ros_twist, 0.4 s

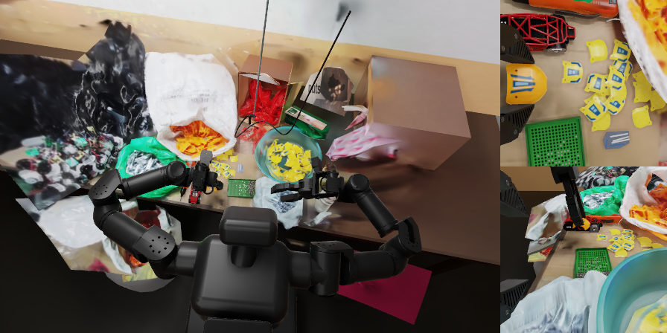R 352 -109 170, 1 81 -58, -1 -58 -81, 79. L 412 182 77, 23 -2 -97, -6 -100 1, 52. Camera -183 -14 1336, 50 2 -87, 8 -100 2

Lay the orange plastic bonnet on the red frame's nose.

right_twist: {linear: {x: 0.000, y: 0.000, z: 0.000}, angular: {x: 0.00, y: 0.00, z: 0.00}}
right_gripper: {position: 0.080}
left_twist: {linear: {x: 0.060, y: 0.096, z: 0.000}, angular: {x: 0.03, y: 0.11, z: 0.06}}
left_gripper: {position: 0.041}
